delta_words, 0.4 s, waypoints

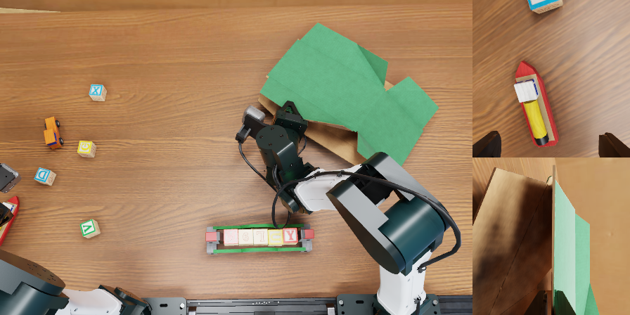R 105 792 393, 16 29 94, 18 -95 26, 3. L -482 758 159, -5 97 22, 82 16 -55, 56. Camera 882, -1 94 33, 100 1 0

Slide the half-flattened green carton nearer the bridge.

R left 96 up 5 near 31 ccw 23 tipleft 1 close 3 L right 25 up 15 away 8 tipnear 6 ccw 5 tipleft 20 close 1
